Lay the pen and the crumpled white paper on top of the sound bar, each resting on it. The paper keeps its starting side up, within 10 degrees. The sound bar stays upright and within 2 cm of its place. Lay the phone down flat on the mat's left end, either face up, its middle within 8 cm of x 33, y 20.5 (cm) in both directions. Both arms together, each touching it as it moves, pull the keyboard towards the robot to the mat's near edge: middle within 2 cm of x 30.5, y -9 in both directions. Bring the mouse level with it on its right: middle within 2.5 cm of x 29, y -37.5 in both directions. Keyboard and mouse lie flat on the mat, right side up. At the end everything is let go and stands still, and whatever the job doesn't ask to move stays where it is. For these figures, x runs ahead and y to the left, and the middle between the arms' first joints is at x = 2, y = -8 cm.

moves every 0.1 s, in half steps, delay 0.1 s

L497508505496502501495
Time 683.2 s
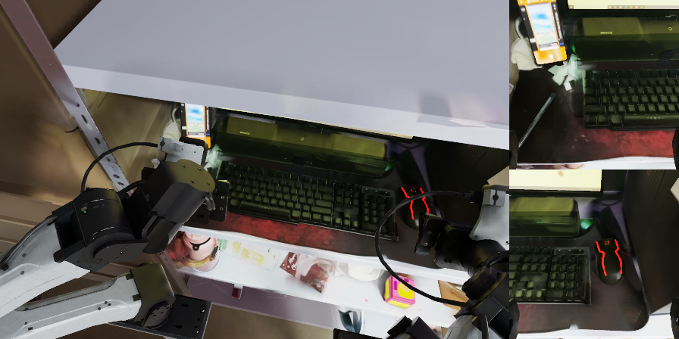C554 R586622314516553583598500481098 L476624336516556582598500480098

L492516510493504504495
L483540526481510508485
L481556537474518512487
L485572546466530513478
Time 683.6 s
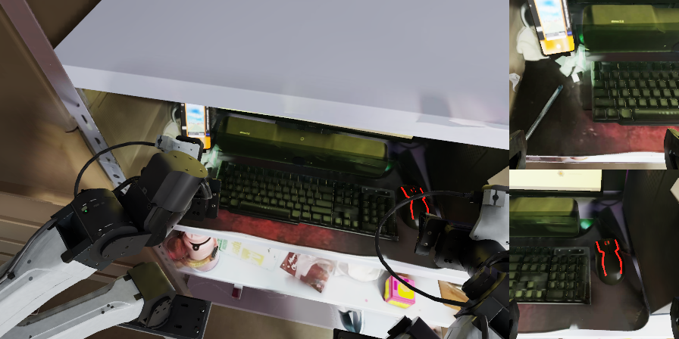C554 R586622314516553583598500481098 L468631340508566574599503486077

L500578551460544512484
L506578556457552511479
L506570558461554510487
L502554559465552509484
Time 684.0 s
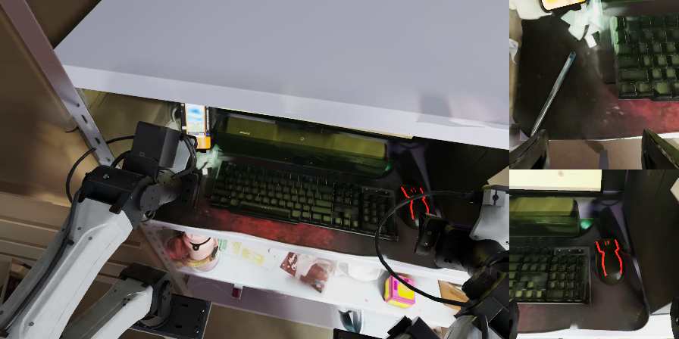C554 R586622314516553583598500481098 L464647345508585551597505475053

L495536564471548508490
L488524568475542509487
L481526565476538511492
L476534554474534512490
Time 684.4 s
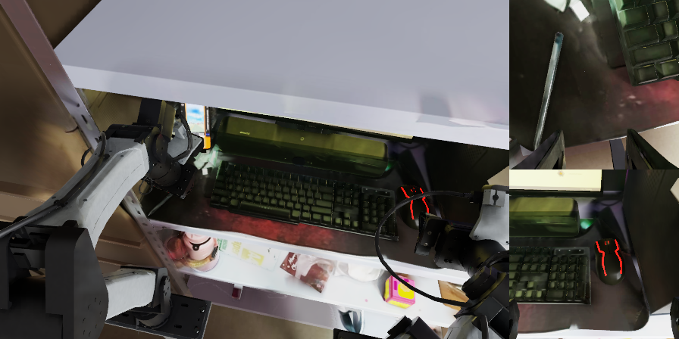C554 R586622314516553583598500481098 L461656354510595528590503457036

L472542543472530512493
L469544529474524512495
L470544521478522511500
L470538514482518510500
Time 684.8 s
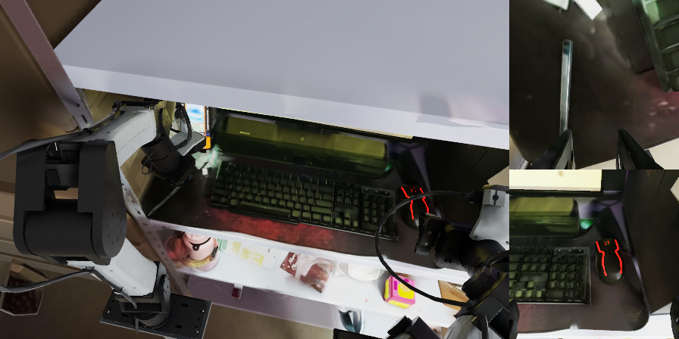C554 R586622314516553583598500481098 L457665360508599512584500446028

L472534512483514508500
L477522509489510506500
L483514506493508504500
L488504502496506503500
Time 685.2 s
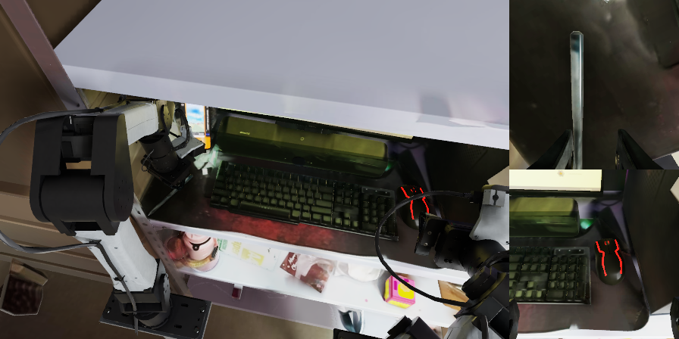C554 R586622314516553583598500481098 L454670361505600505581499442028

L493500504
L495498505
L495498505
L495498505
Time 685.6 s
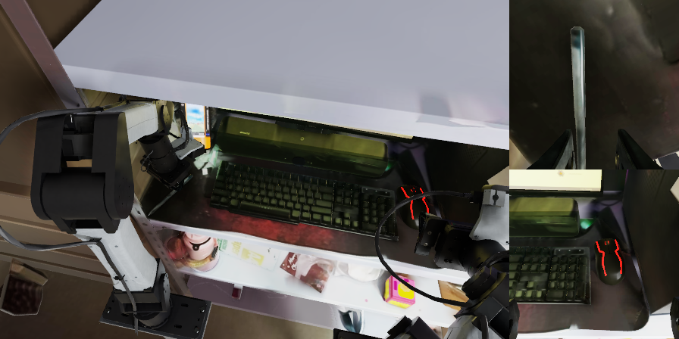C554 R586622314516553583598500481098 L453670361504600504581499441028

L495498505
L497498505
L497498505
L496498503
hold
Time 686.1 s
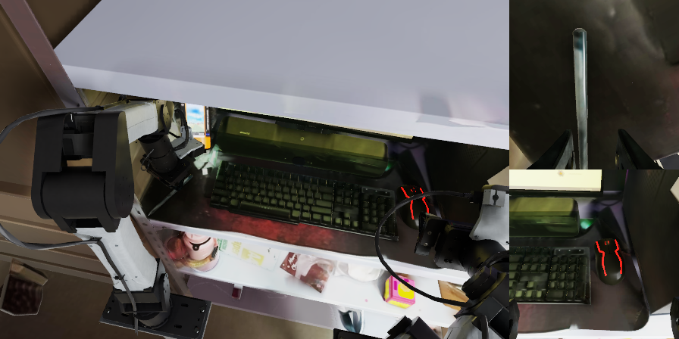C554 R586622314516553583598500481098 L453670362504600505580499441028

hold
hold
hold
hold
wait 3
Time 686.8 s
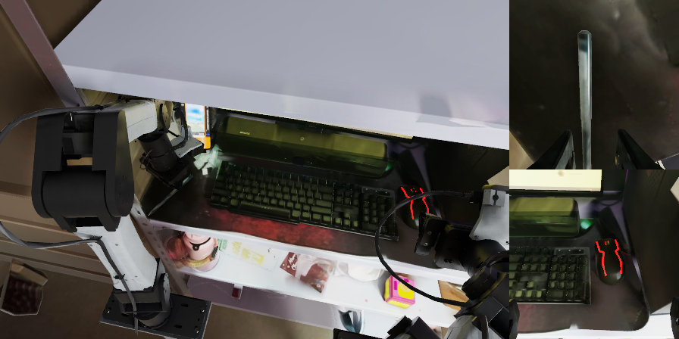C554 R586622314516553583598500481098 L452670362504600504580499440028

L498512500
L496526503
L495536503
L495540503
L496538499
L498534498
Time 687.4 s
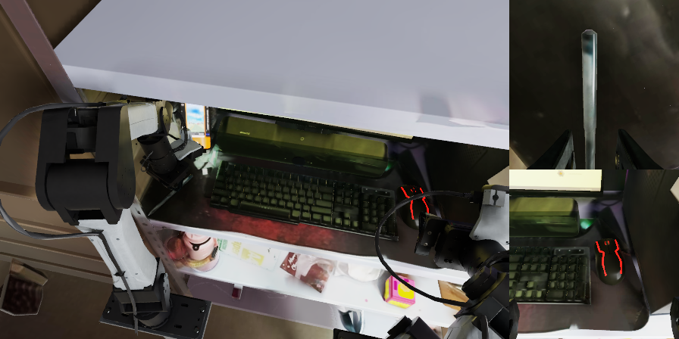C554 R586622314516553583598500481098 L451675362504600503580499441028

L498530498500502500500
L500524498
L499524496
L499526494
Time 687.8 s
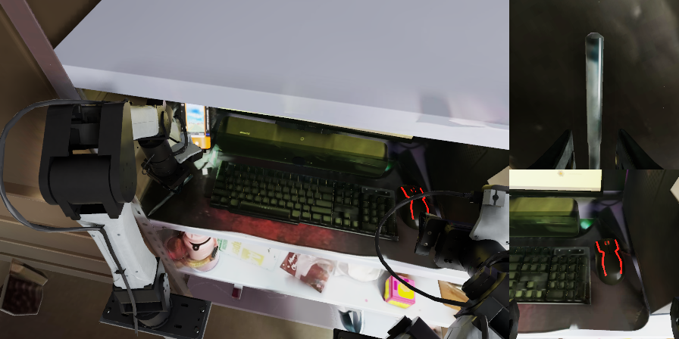C554 R586622314516553583598500481098 L451677363504600504580499440028

L499528494
L498524492
L499518494
L501512494
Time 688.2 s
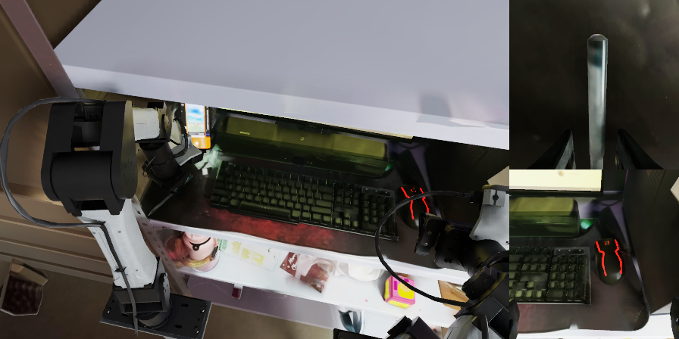C554 R586622314516553583598500481098 L451679364504600504580499440028

L500510492
L502510489
L502510489
L502512489
L502512489
L502512489
L502510489
L502510489
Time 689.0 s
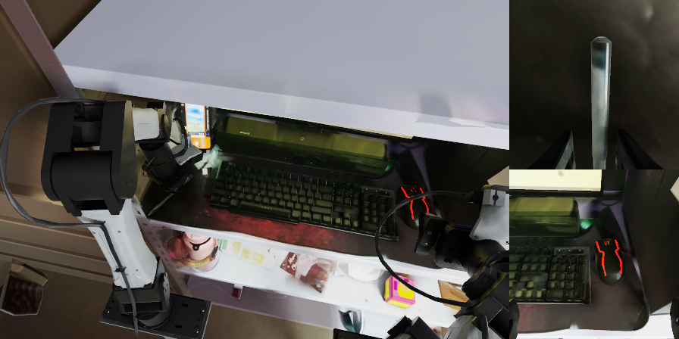C554 R586622314516553583598500481098 L451680364504600504580499440028

L502510489
L502510489
L500510490500500500495
L500510490500500500495
L502510489498502498490
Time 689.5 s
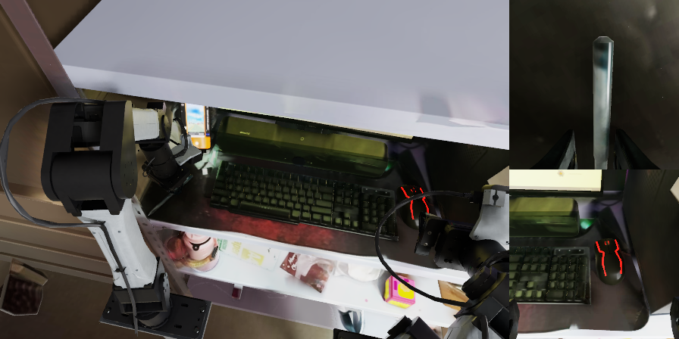C554 R586622314516553583598500481098 L450680364503600505580500440022

L505510487498502498490
L503510487498500498490
L503510487498500498492
L503510487498500498493
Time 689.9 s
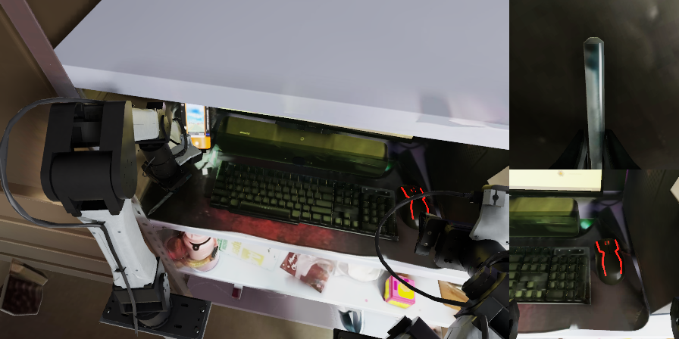C554 R586622314516553583598500481098 L450680364504600505580500440009

L503510487498500498495
L503510487498500498495
L503510487498500498495
L503510487498500498495
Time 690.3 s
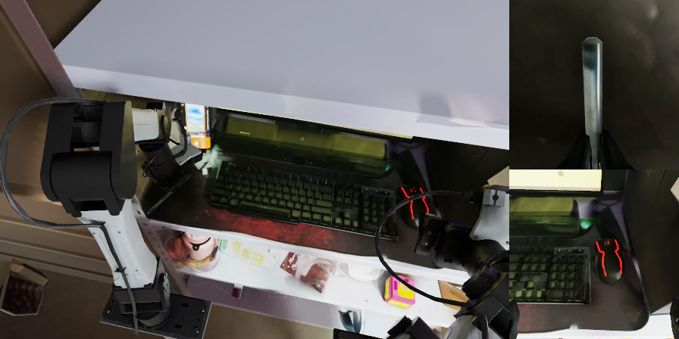C554 R586622314516553583598500481098 L450680364504600505580500440008

L507494486496500499505
L511478485
L523444483498502498500
L535408482502502500500
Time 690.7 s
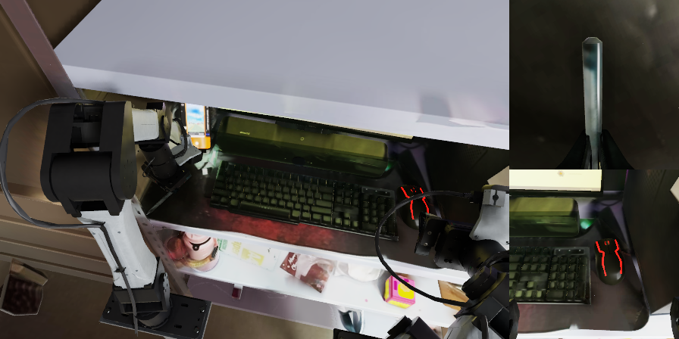C554 R586622314516553583598500481098 L451679362504600503580499440008

L570392494513506505500
L600394498522510510500
L627426492528514515500
L635450490530514518500
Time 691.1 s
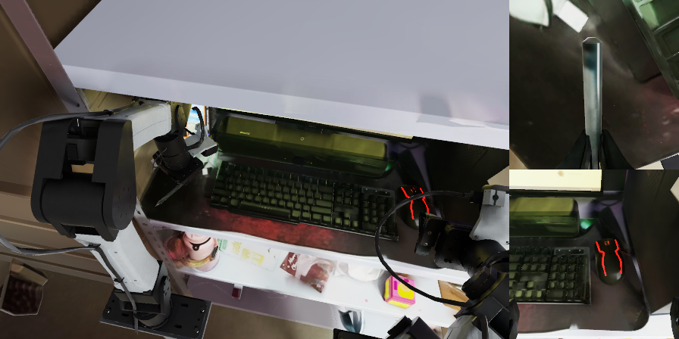C554 R586622314516553583598500481098 L466665361501599511572507431008

L638462496535512519500
L638466504541510518500
L636464515546510517500
L641460528548510517500
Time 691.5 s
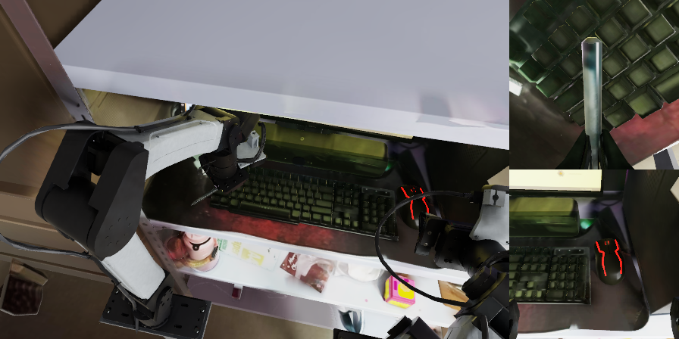C554 R586622314516553583598500481098 L490662357494597525557524422008

L647460539550514516500
L649460540550516516500
L649462540550520516500
L648462543548524517500
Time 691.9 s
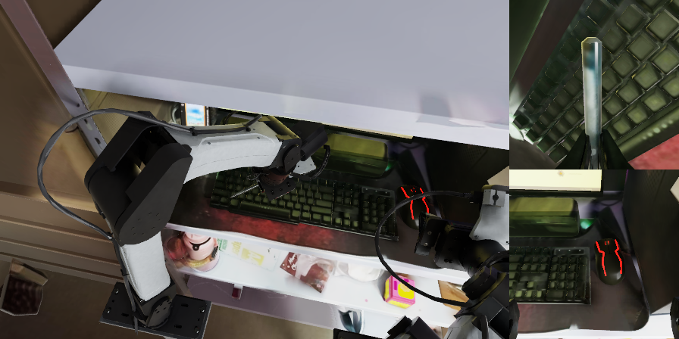C554 R586622314516553583598500481098 L515660359490589544540545420008

L642462542546526517500
L635462541544528517500
L622462538542526516500
L614462536538526515500
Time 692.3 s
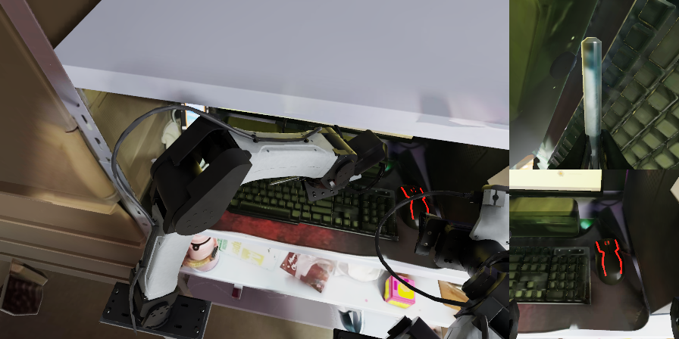C554 R586622314516553583598500481098 L538658363491579561522561424008

L595460546531522512500
L583456554524520509500
L564452574513514503500
L551450587504510501500
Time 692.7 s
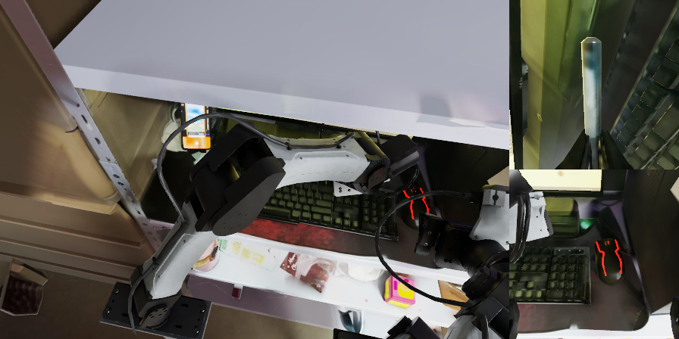C554 R586622314516553583598500481098 L553655369496572569509569428008

L530466594492506500500
L517488584480504500500
L510510557474506503500
L509524535472506504500
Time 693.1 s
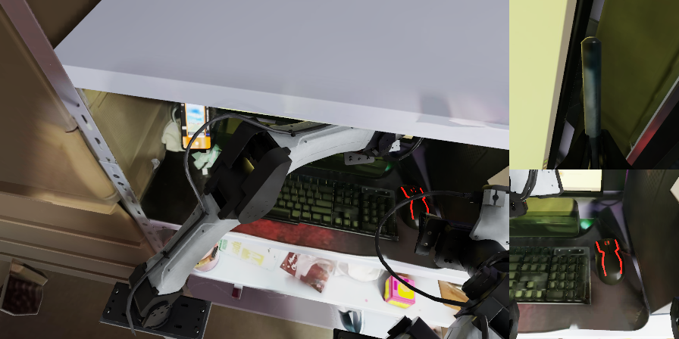C554 R586622314516553583598500481098 L558650386499575566512566426008

L504530509474506503500
L504530501478506503500
L501530496480504502500
L504526499484502499500
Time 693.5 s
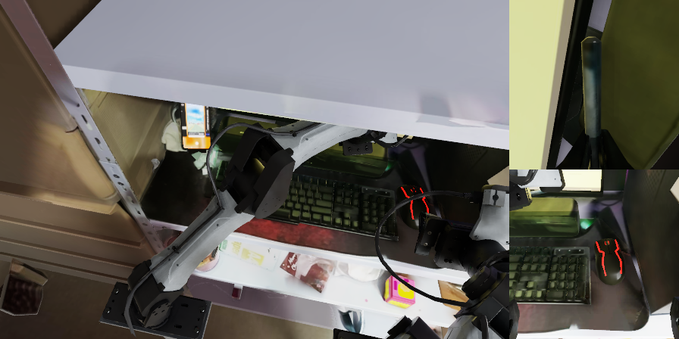C554 R586622314516553583598500481098 L559655389499582557509557418008

L502522500487500499500
L500520498489500498500
L500510498494500499500
L504502499
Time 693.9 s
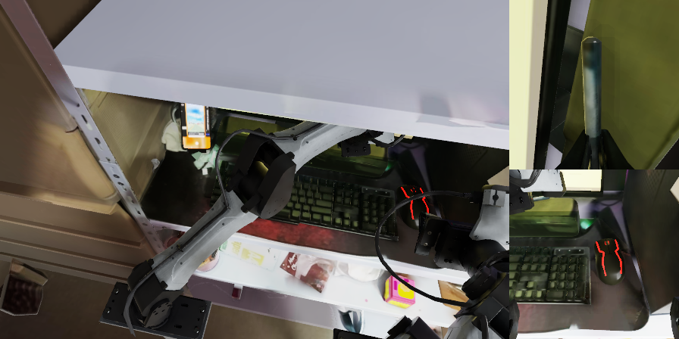C554 R586622314516553583598500481098 L558658388498585552509552415008

L504498501
L504498501
L504498501
L505498503
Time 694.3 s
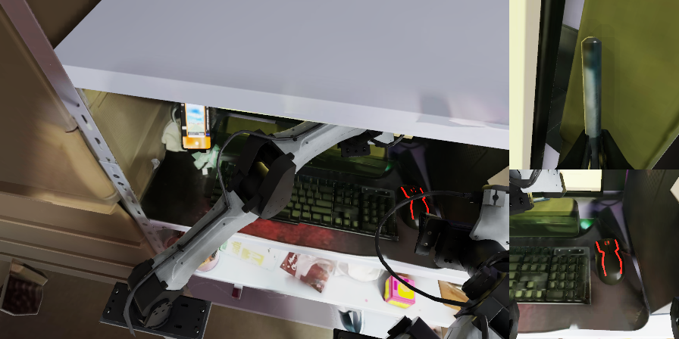C554 R586622314516553583598500481098 L558659388498586551508551415008

L505498503
L505498503
L505496503
L505496503
L505496503
L505496503
L505496503
L505496503501500496514
L505496503501500496510
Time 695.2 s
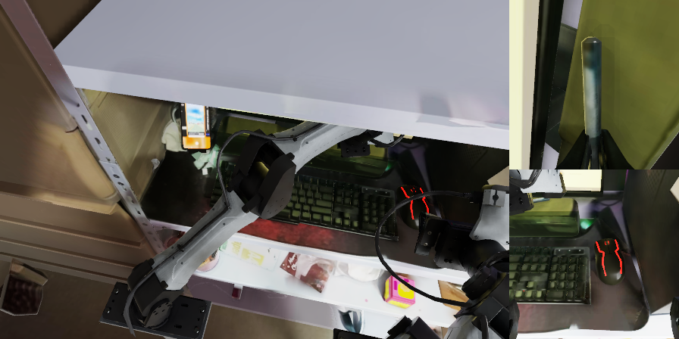C554 R586622314516553583598500481098 L558659388498586551508551415012

L505496503501500496506
L505496503
L504496501
L505496503
